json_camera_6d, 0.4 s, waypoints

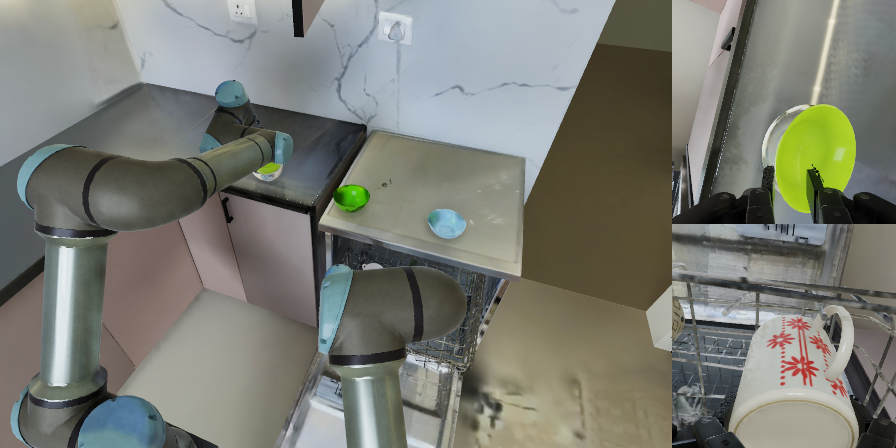R 47 254 1250, 12 38 92, -96 -18 20, 77. L -242 -207 1247, 6 36 93, 11 -93 35, 27. Camera 199, 0 -73 -69
{"right": {"position": [0.047, 0.254, 1.250], "rotation": [-0.241, 0.907, -0.346, -0.963, -0.181, 0.198], "gripper": 0.077}, "left": {"position": [-0.242, -0.207, 1.247], "rotation": [-0.992, -0.085, 0.094, 0.113, -0.931, 0.348], "gripper": 0.027}}

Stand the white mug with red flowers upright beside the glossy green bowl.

{"right": {"position": [0.046, 0.205, 1.205], "rotation": [-0.241, 0.908, -0.344, -0.964, -0.182, 0.196], "gripper": 0.037}, "left": {"position": [-0.242, -0.207, 1.247], "rotation": [-0.992, -0.085, 0.094, 0.113, -0.930, 0.349], "gripper": 0.026}}
